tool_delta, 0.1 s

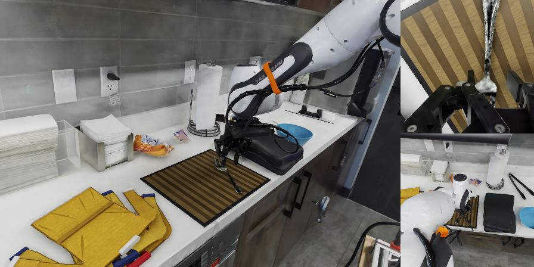R 158 478 850, 1 100 0, -94 1 -35, 45. Camera 538, 4 41 91, 99 -11 0

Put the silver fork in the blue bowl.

R504501525500500500499
